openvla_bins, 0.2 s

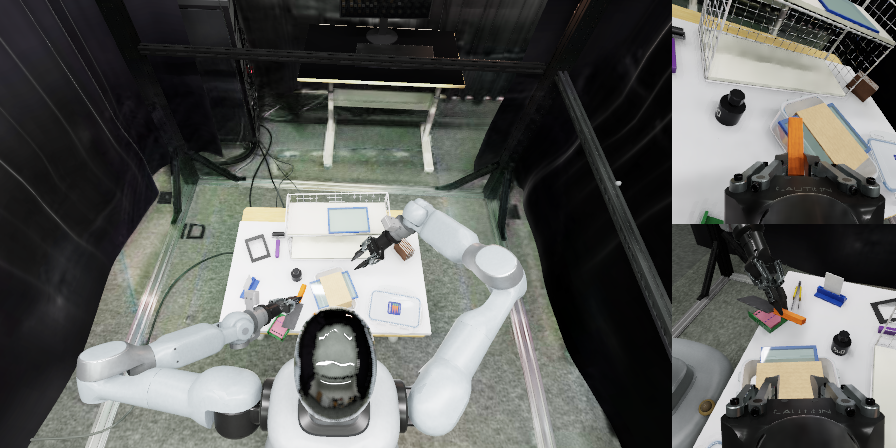R 67 141 1339, -66 58 48, -30 -79 54, 35. L -137 268 1378, 55 -14 83, 84 1 -55, 18. Camera 1406, 1 -57 -82

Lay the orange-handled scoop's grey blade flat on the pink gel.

128 128 128 128 128 128 89 119 136 138 134 108 150 11
